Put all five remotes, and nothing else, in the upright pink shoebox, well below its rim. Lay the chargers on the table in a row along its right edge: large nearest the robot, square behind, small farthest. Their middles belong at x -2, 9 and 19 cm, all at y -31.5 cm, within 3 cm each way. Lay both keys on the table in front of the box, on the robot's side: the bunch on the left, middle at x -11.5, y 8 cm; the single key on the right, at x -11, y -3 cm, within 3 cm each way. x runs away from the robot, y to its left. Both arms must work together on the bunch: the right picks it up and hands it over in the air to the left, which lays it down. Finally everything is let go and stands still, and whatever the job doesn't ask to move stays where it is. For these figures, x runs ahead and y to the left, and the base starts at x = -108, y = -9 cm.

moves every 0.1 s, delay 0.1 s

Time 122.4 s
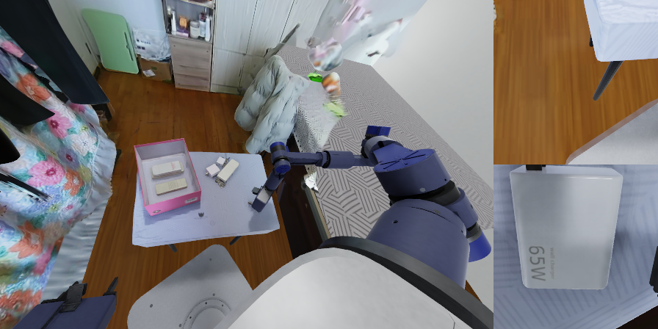C553 R562675319507600496554500584065e641589341 L439658245494577563599499511082e427634119 E460562

R500514499
R500513499
R501512500
R500507500
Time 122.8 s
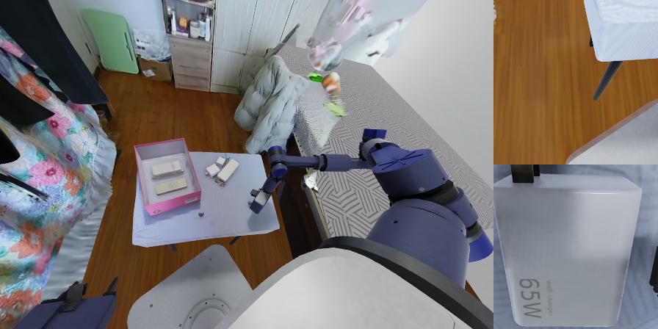C553 R562681319506600496554500584065e641591340 L439658245494577563599499511082e427634119 E460562

R500505499
R500505500
R500504500
R500502500
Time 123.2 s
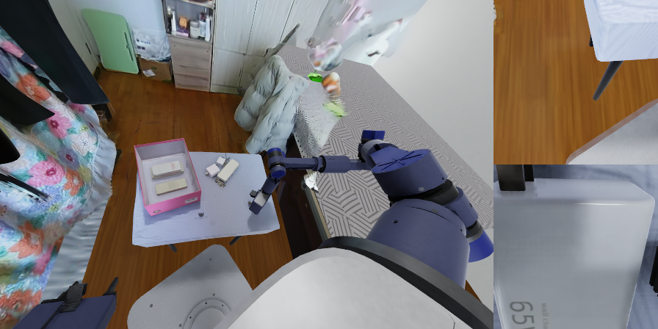C553 R562683319506600496554500584065e641592339 L439658245494577563599499511082e427634119 E460562

R501501500500500500469
R500501500500500500469
R500500499500500500481
R500500499500500500491
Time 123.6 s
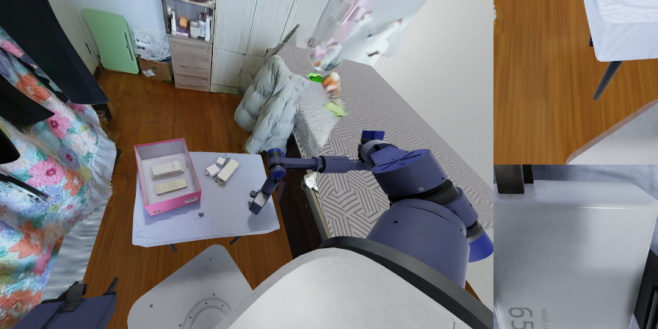C553 R562683319506600496554500584044e641592339 L439658245494577563599499511082e427634119 E460562

R500500500500500500491
R500500500500500500491
R500497500
R500494500
R500491500
R500489500
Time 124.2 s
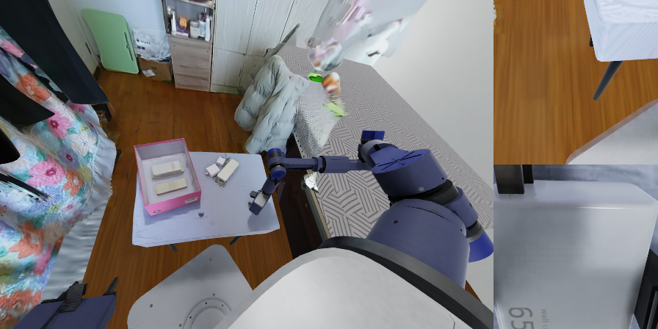C553 R562682319506600496554500584044e641592339 L439658245494577563599499511082e427634119 E460562

R500488500
R500488500500502500490
R500488501500509500490
R500489500500514500490
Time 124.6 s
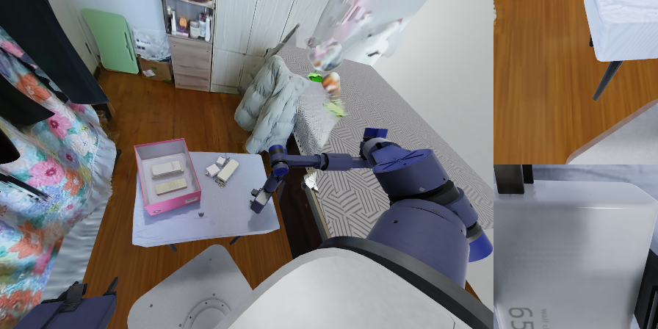C553 R562677319506600496557500582044e641590340 L439658245494577563599499511082e427634119 E460562

R500494500500509500490
R500498500
hold
hold
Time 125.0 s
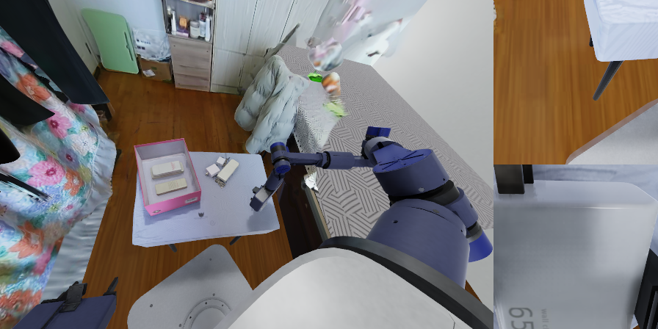C553 R562675319506600495565500576044e642589341 L439658245494577563599499511082e427634119 E460562

R501500500500502500490e500499500
R503502502500508500490e503495501
R506503504500515500490e506489502
R509504506500521500490e509484503
R511504508500526500490e510481503
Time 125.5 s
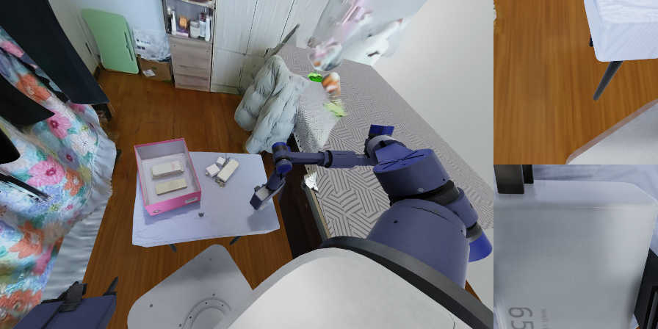C553 R563676320505600495577500564044e644586341 L439658245494577563599499511082e427634119 E460562

R512504509500528500490e511480502
R512503510500526500490e510480502
R511503509500524499490e508482501
R508502507500519499490e506487501
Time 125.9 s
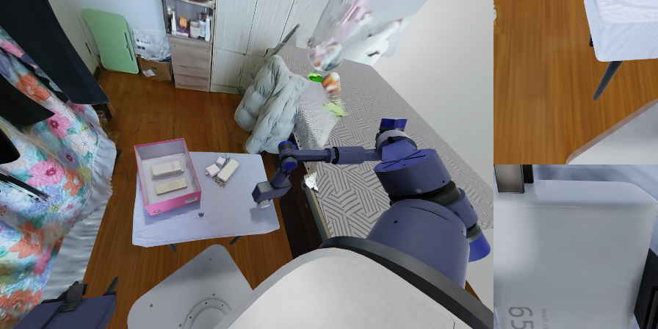C553 R568677323502600493596500529044e648578342 L439658245494577563599499511082e427634119 E460562

R505501504500511500490e505491500
R502500502500504500490e503496500
hold
hold
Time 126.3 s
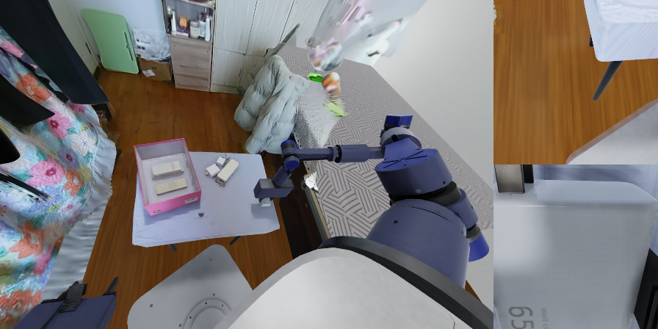C553 R570678325502600493599499516044e649575342 L439658245494577563599499511082e427634119 E460562

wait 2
R500505500
R500511500
R500512499
R500511499
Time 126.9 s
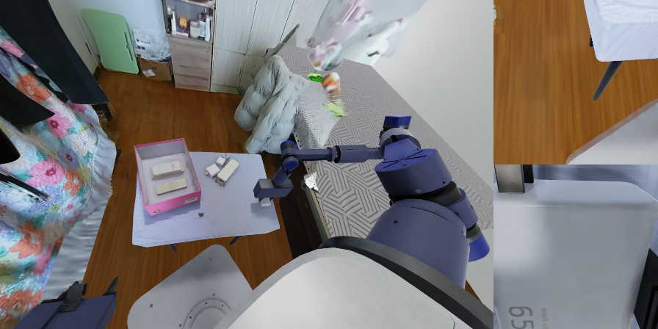C553 R570680326502600493599499515044e649576342 L439658245494577563599499511082e427634119 E460562

R500509499
R500507499
R500503500500500500514
R500501500500500500514
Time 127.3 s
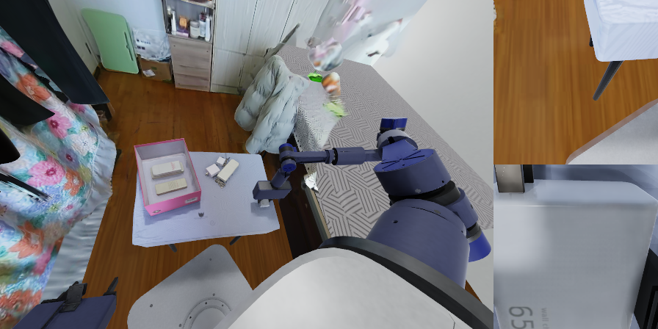C553 R570683326502600493599499515046e649578341 L439658245494577563599499511082e427634119 E460562

R500500500500500500508
hold
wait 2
R500496499
R500491499
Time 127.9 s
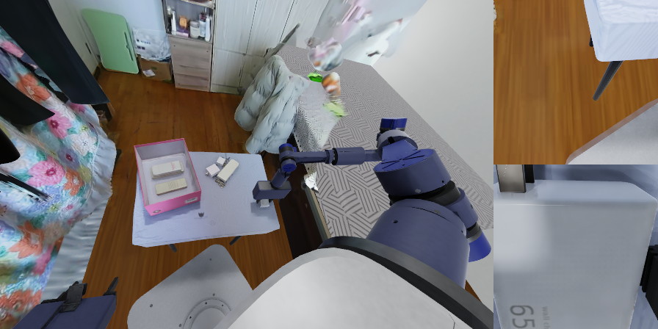C553 R570683326502600493599499515057e649577342 L439658245494577563599499511082e427634119 E460562

R500489501
R500488501
R500488500500499501500
R500489500500498501500
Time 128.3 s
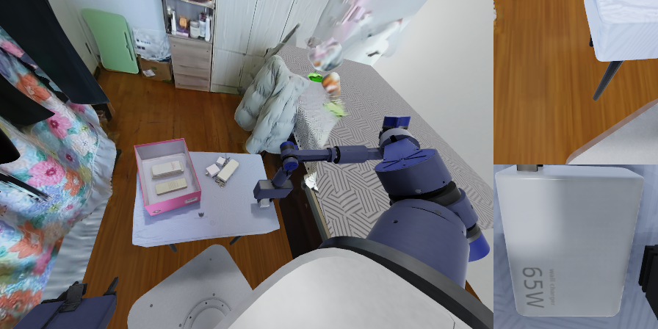C553 R570679325502600493599499515057e649575342 L439658245494577563599499511082e427634119 E460562

R501489501501495500500
R500489501501493501500
R500488500501493501500
R500488500501493501500
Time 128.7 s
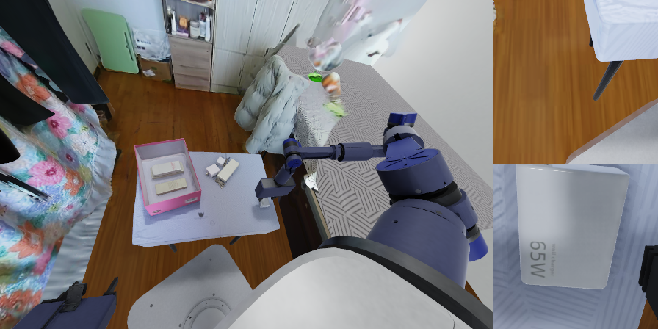C553 R570674325501600494597500523057e650572342 L439658245494577563599499511082e427634119 E460562

R500494500501495500500
hold
hold
hold
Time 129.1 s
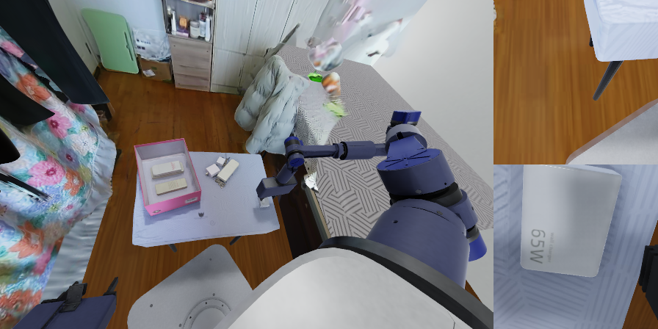C553 R571672325501600495596500528057e651571343 L439658245494577563599499511082e427634119 E460562

hold
R498500502e500500500
R494502507500497501500e497502502
R487504514501494502500e494506503
R481505521502491502500e489510505
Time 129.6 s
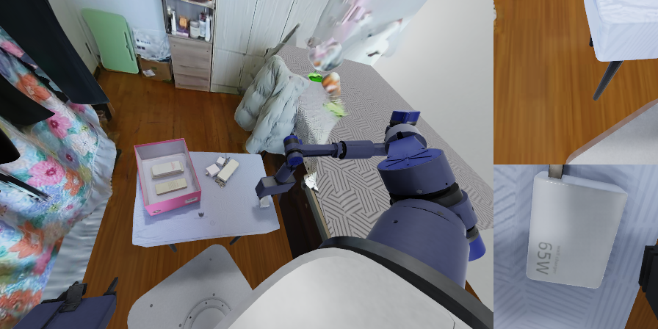C553 R569672327501600496595501531057e649571343 L439658245494577563599499511082e427634119 E460562

R475505526502488503500e485513507
R470505530502486503500e481514508
R466505533502485503500e476515510
R461503536503484503500e473514512
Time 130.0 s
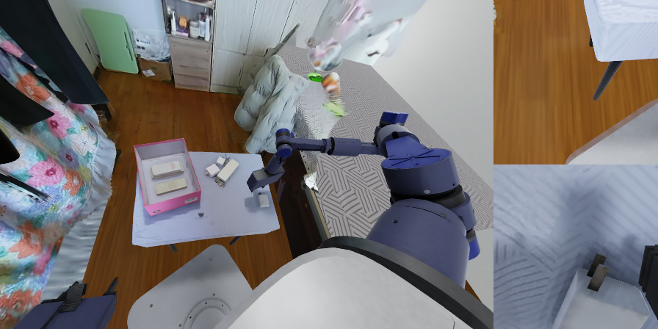C553 R557675339497600498587504549057e643576346 L439658245494577563599499511082e427634119 E460562

R459500537503482503500e470513512
R457498536503481503500e468511512
R457496535503481503500e467509512
R457493533503481503500e466506512
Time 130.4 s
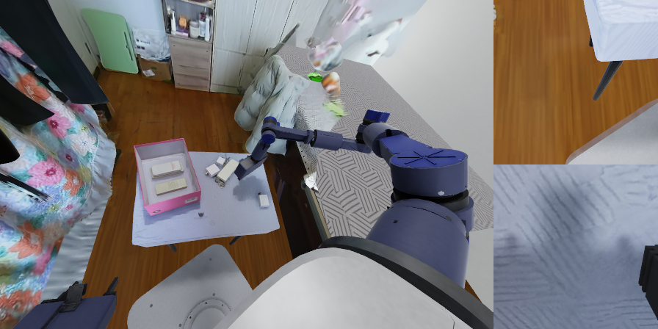C553 R541675355493600501569504572057e631581351 L439658245494577563599499511082e427634119 E460562

R459492531503482502500e466504511
R461491528503483502500e467502510
R464490524503485502500e470500509
R469490520503487501500e474499508
